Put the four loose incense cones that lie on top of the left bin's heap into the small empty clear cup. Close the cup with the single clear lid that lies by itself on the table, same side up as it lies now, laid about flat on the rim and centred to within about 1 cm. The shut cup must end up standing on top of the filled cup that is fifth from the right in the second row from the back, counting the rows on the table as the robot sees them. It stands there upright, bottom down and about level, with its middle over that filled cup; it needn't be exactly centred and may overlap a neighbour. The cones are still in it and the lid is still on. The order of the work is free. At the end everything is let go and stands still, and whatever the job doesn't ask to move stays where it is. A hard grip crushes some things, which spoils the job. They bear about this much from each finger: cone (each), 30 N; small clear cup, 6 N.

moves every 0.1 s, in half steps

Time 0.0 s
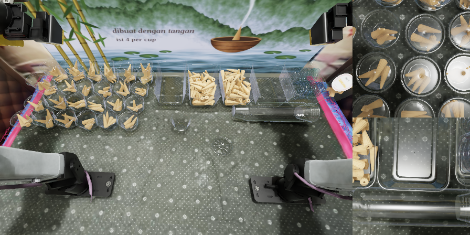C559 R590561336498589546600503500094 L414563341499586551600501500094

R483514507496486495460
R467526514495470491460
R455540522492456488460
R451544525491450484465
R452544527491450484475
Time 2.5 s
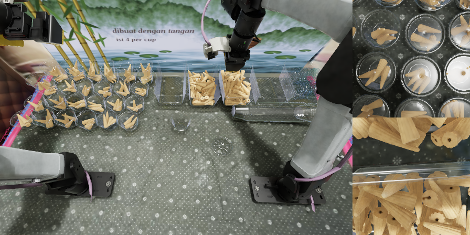C559 R543601359497599510502490599021 L414563341499586551600501500094

R463544503486446481500
R466544500487460485500
R473542494488474489500
R479536492491486492500
R482528495494494495500
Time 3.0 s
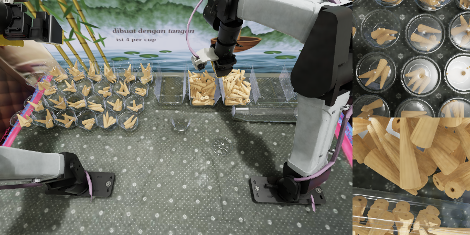C559 R536610362502600506479495598021 L414563341499586551600501500094

R484526496495496497500
R488526495493498496500
R489526493493498496500
R491526490493498496500
R489522491493498496500
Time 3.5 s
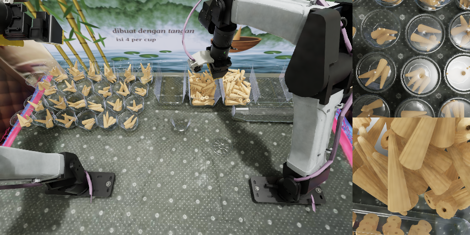C559 R533613363502600507478494597021 L414563341499586551600501500094

R490524488493500496500
R494522487491500497500
R496518489493500496500
R500514485493500496500
R502512485491502497500
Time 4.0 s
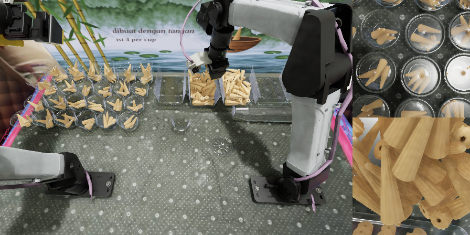C559 R532614364502600507477493597021 L414563341499586551600501500094

R501512483490502495500
R503512482490502495500
R501510483491500497500
R502504487493500498500
R504500493
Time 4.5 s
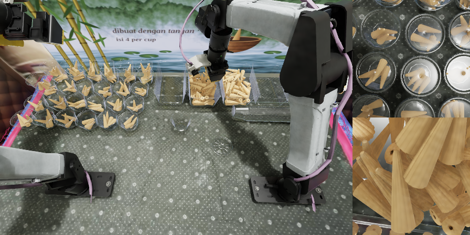C559 R532616362504600504477497597021 L414563341499586551600501500094

R503500495
hold
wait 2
R500514500498500499500
R499528498496500495500
R499528498496500495500
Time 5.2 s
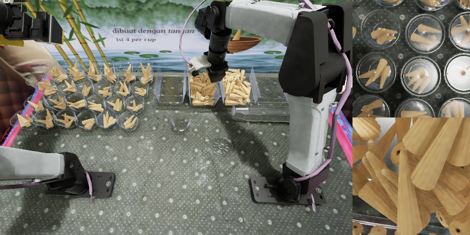C559 R532618362505600502478499597021 L414563341499586551600501500094

R499532498494500495500
R501530498496500495500
R502526499
R502524499497500497500
R502524501
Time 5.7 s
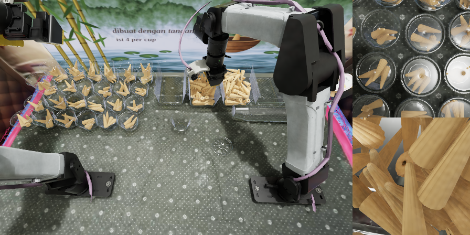C559 R532622361506600498478503598021 L414563341499586551600501500094

R502524501497498497500
R502526501
R502526501497498497500
R502524501
R502520501
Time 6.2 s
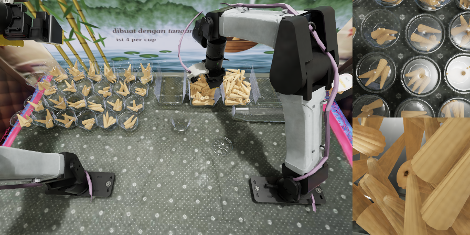C559 R532625361508600496478506597021 L414563341499586551600501500094

R502514501
R502510501
R502508501
R502508501
R502508501
R502508501
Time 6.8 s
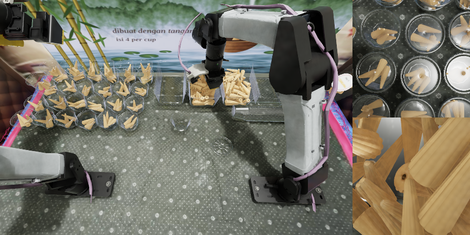C559 R532626361508600496478505597021 L414563341499586551600501500094

R502506499
R502504501
hold
hold
hold
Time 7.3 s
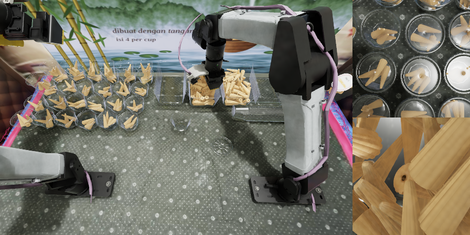C559 R532626361508600496478505597021 L414563341499586551600501500094

R500500500499500498495
R500500500499500498495
R500500500500500500492
R498500501500502500492
R498500501500502500492
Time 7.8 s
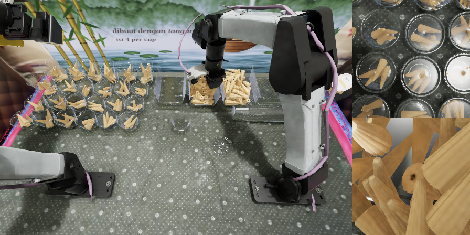C559 R533626361509600496476506597013 L414563341499586551600501500094

R499502502500504500495
hold
hold
hold
R501496498500500500506
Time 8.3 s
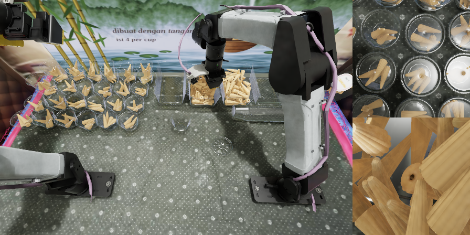C559 R532626361509600496478506597012 L414563341499586551600501500094

R504488493
R509476487
R513466479
R513466479
R513466479
R511468482
R511468482
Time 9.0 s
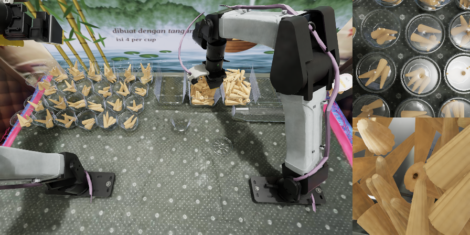C559 R533625360509600496478506597012 L414563341499586551600501500094

R508470485
R506474492
R500486500
R499496502
R497502503
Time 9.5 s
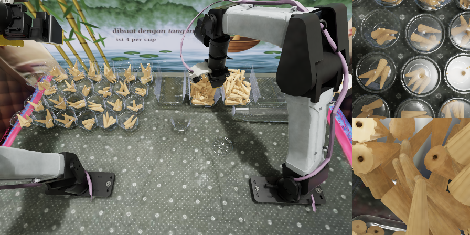C559 R534621358509599495478506597012 L414563341499586551600501500094

R497502505
R497502505
R497502505
R497502505
R497502505
R497502505
R499502504
R497502505
R499478502
R499452502
R485430486500504506500
R476424461500508513500
R462448432498514520500
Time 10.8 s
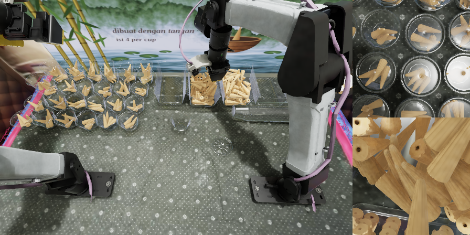C559 R532613358506600499479502598012 L414563341499586551600501500094

R444464415499520530500
R445482425499520530500
R434494436502522533500
R429500446505526536500
R434502449504524534500
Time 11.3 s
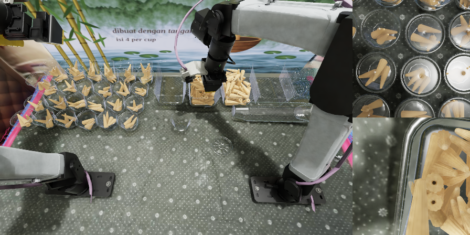C559 R524611343491600499489500599012 L414563341499586551600501500094

R428494449507524537500
R424490450509526541500
R430490455507524537500
R426490451506524540500
R423490453509526541500
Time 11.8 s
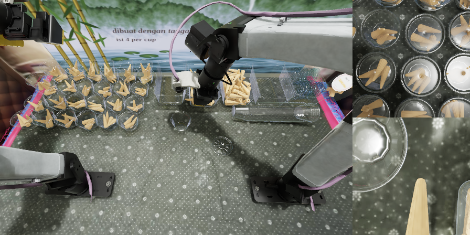C559 R514611330475597505501495600012 L414563341499586551600501500094

R430492457505524538500
R435512466501522531500
R441526478498520521500
R456532486496516516500
R469536493494512506500
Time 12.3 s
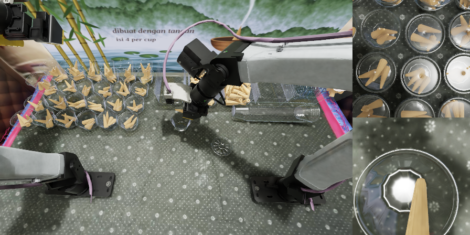C559 R506614323465593508510495599012 L414563341499586551600501500094

R480542504494510500500
R486550502491506497500
R490546501492504494500
R490534501495502497500
R490528501496502499500
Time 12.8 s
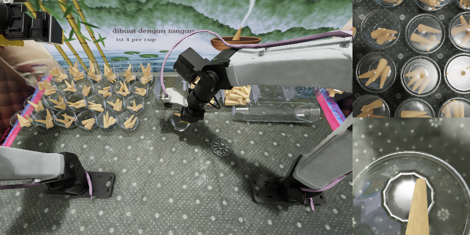C559 R505621323469595505513499599012 L414563341499586551600501500094

R490524501498502499500
R490526501497502497500
R490528501
R490528501497502497500
R489522504
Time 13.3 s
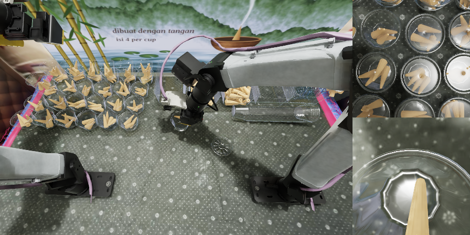C559 R505625323471596503514501599012 L414563341499586551600501500094

R489516504
R489510504
R489508504
R489508504
R490506503
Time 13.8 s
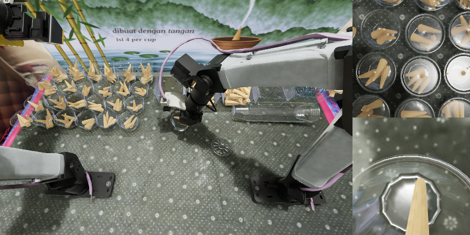C559 R504626323471596503514501599012 L414563341499586551600501500094

R494504502
hold
hold
hold
hold
hold
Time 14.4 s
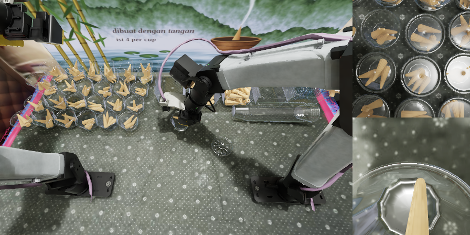C559 R504627323471596503515501599012 L414563341499586551600501500094

R500492500499500498514
R500484500499500498511
R502450499502500493506
R505424496502500487500
R526412523506502479500
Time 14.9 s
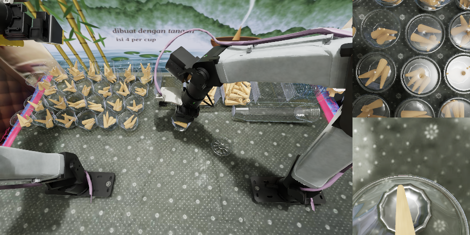C559 R501619325472596506514498599024 L414563341499586551600501500094

R551416549510502472500
R572454564507504469500
R584496568503502468500
R585526566500500466500
R565528541498496473500
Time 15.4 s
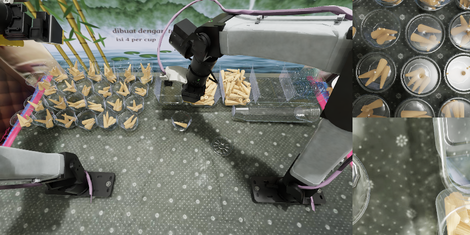C559 R510612339486598512518490598024 L414563341499586551600501500094

R554516546502494479500
R551506556505494482500
R552506568505496484500
R548510554504496484500
R546510547502496485500
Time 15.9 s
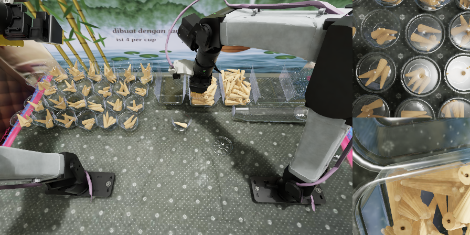C559 R516614349493599515517486598024 L414563341499586551600501500094

R538508536500494487500
R533506534500496487500
R532506528501496489500
R530506524499498490500
R529504518499498490500
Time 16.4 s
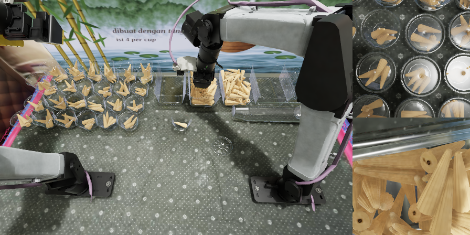C559 R521615357497598518515483597024 L414563341499586551600501500094

R524504518500496492500
R523504514498496492500
R525504513498498492500
R526504515498498492500
R521504508498498492500
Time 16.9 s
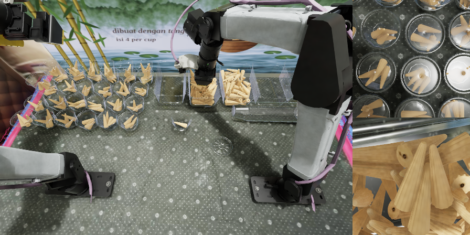C559 R522616360499598519515482597024 L414563341499586551600501500094

R518504503498498492500
R516502499496498495500
R516502497496498495500
R514502498496498495500
R514502498496498495500
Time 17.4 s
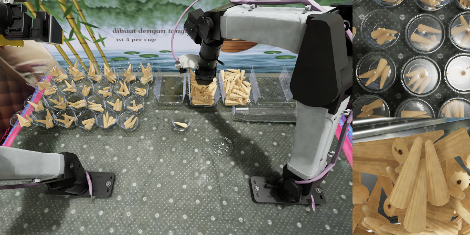C559 R523616361500598519514481597024 L414563341499586551600501500094

R512502498
R510502499
R506502498
hold
hold
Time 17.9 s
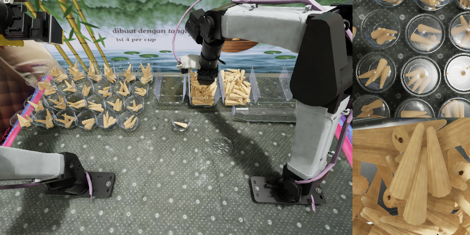C559 R525616360502598518513482598024 L414563341499586551600501500094

hold
R505516503499502502500
R510530505497502503500
R510532505
R509540501494502502500
R502538499494500502500
R499532498
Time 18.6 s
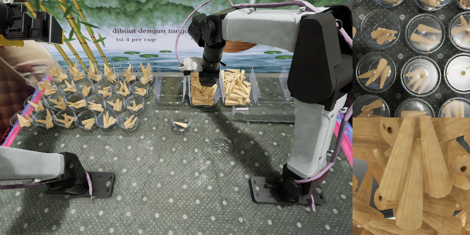C559 R527620362503599516514484598024 L414563341499586551600501500094

R499530498494498502500
R499528496494500502500
R497528497494500502500
R497526497494500502500
R495526497494500502500
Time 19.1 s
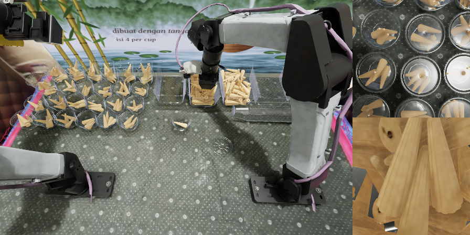C559 R528625362505599513514486598024 L414563341499586551600501500094

R495524497494500502500
R495516497
R496510499
R495510497
R495508497
R495508497
R495508497
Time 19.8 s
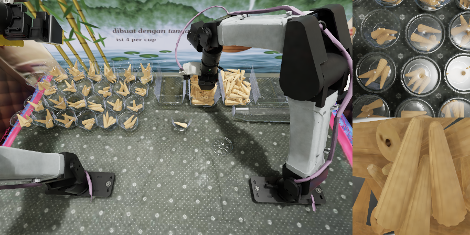C559 R527626363505599513514486598023 L414563341499586551600501500094

R497508497
R499506496
R501504496
R503504495
R503504495
R503502495
R503502495
R503504497
R503502497
R503502497
R503502497
R503502497
R503502497498500499495
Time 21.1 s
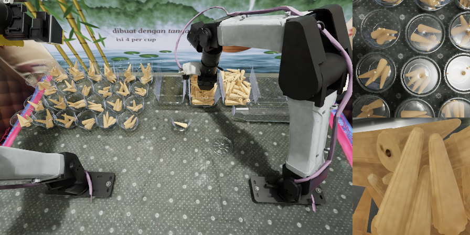C559 R526627363503599512514487598022 L414563341499586551600501500094

R503502497498500499495
R503502497499500498492
R502500499500500500492
R502500499500500500492
R501502498500500500495
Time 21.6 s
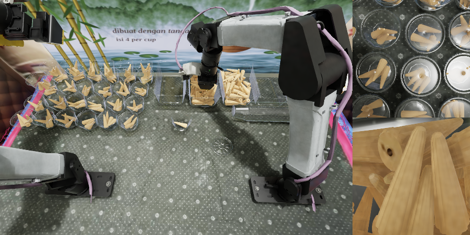C559 R527627362503599512514488598013 L414563341499586551600501500094

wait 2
R503494497500500500506
R508486498
R511474496
R517462495
R515464495
R510464497
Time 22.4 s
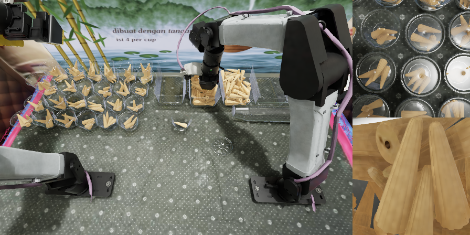C559 R528627362503599510514490598013 L414563341499586551600501500094

R506466500
R502466501
R502466501
R502466501
R501468504
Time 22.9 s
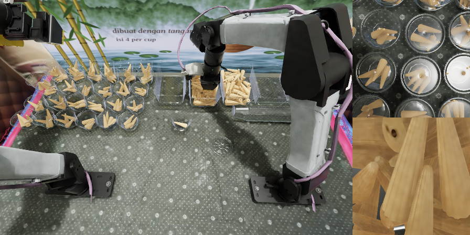C559 R529625360505600508514492599013 L414563341499586551600501500094

R497472509507500502500
R490478516509498503500
R488486516509498503500
R490492514507500504500
R491494513505500503500
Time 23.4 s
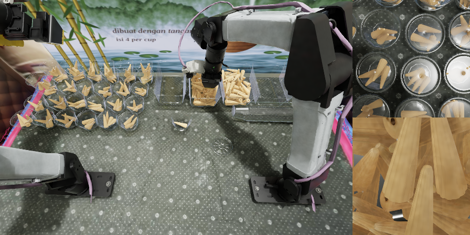C559 R530623361504599509514490599013 L414563341499586551600501500094

R493496511
R494498508
R497504503
R500506500
R500506500
R500506500
R499506498
R499506498
R502506499
R502506499
R502506499
R499506498
R499480498
